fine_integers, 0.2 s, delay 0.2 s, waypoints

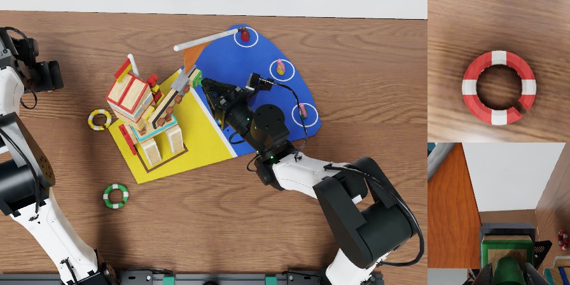R 415 35 194, 73 68 -1, -1 -1 -100, 18. L 497 460 67, 49 10 -87, 21 -98 0, 87. Camera 15 40 893, 36 -3 -93, 0 -100 3
41509,3475,19389,-14847,6474,-6339,1789,49659,45998,6730,-29709,-3137,-7983,8749

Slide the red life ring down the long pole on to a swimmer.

41509,3475,19388,-14791,6470,-6404,1564,51122,46473,3543,-29765,-3060,-7753,8886
